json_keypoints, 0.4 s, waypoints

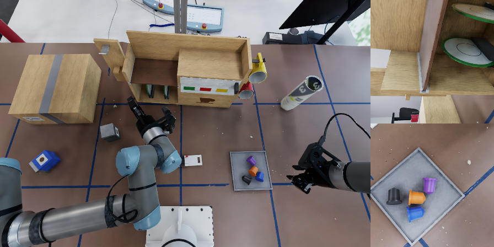R 237 -422 153, 11 13 -98, 75 -66 0, 43. L 522 186 174, 82 52 -22, -15 -19 -97, 40. Camera 196 -10 811, 34 -2 -94, -2 -100 2
{"right": {"points": [223.3, -438.4, 271.2, 213.2, -401.6, 153.2, 260.7, -443.2, 153.0]}, "left": {"points": [423.0, 123.5, 200.8, 517.5, 180.3, 144.6, 526.3, 191.6, 203.3]}}

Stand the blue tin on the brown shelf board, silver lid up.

{"right": {"points": [223.4, -438.4, 271.2, 213.3, -401.8, 153.1, 260.8, -443.3, 153.0]}, "left": {"points": [348.8, 283.6, 224.5, 421.7, 300.4, 119.0, 457.9, 346.6, 195.2]}}
